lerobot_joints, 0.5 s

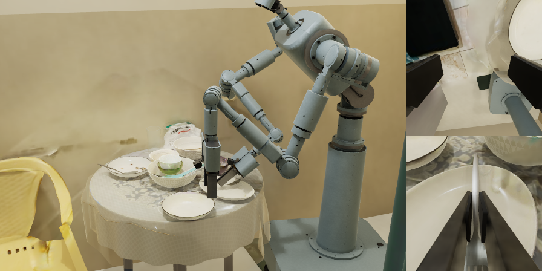R joints -160 -110 -51 89 21 -87 -39, 364 47 37, 76 7 -65, 9 -100 -1, 8. L joints -156 -88 102 -113 -6 132 -15, 456 420 197, 1 3 -100, -1 -100 -3, 88. Camera 624 1774 882, -10 -93 -34, -99 11 0
{"right_j1.pos": -160.4, "right_j2.pos": -110.1, "right_j3.pos": -51.5, "right_j4.pos": 88.9, "right_j5.pos": 21.1, "right_j6.pos": -87.4, "right_j7.pos": -39.3, "right_grip.pos": 9, "left_j1.pos": -156.3, "left_j2.pos": -88.1, "left_j3.pos": 102.1, "left_j4.pos": -112.9, "left_j5.pos": -6.1, "left_j6.pos": 132.5, "left_j7.pos": -14.5, "left_grip.pos": 100}

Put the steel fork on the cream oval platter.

{"right_j1.pos": -160.3, "right_j2.pos": -111.2, "right_j3.pos": -53.5, "right_j4.pos": 87.6, "right_j5.pos": 22.2, "right_j6.pos": -85.8, "right_j7.pos": -37.5, "right_grip.pos": 0, "left_j1.pos": -156.3, "left_j2.pos": -88.1, "left_j3.pos": 102.1, "left_j4.pos": -112.9, "left_j5.pos": -6.1, "left_j6.pos": 132.5, "left_j7.pos": -14.5, "left_grip.pos": 100}
